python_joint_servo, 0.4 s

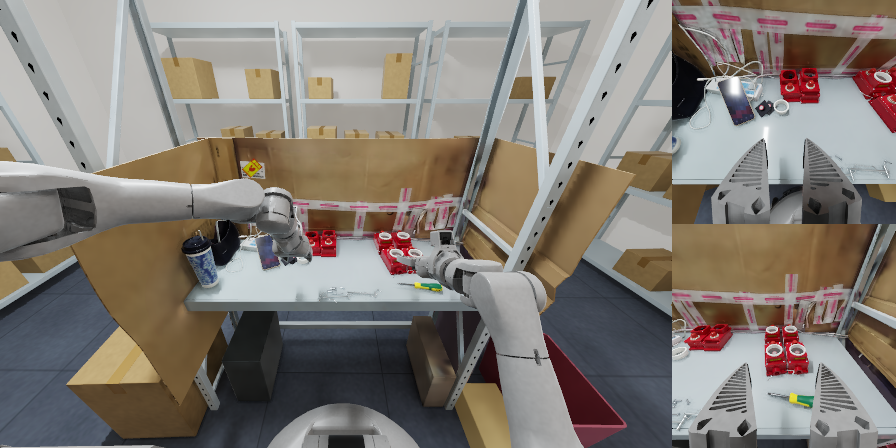R joints -71 -2 2 -130 2 -69 2, 500 -248 146, 87 0 -50, 0 -100 0, 119. L joints -19 50 104 -105 -131 18 57, 516 154 132, 57 0 -82, 0 -100 0, 67. Base. Camera -117 26 618, 88 0 -48, 0 -100 0
right.servo_j([-1.235, -0.033, 0.043, -2.269, 0.027, -1.204, 0.029])
right.gripper.move(0.119)
left.servo_j([-0.324, 0.867, 1.808, -1.826, -2.284, 0.316, 1.002])
left.gripper.move(0.067)
base.move(0.000, 0.000, 0.000)

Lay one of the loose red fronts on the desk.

base.move(0.019, -0.006, 0.000)
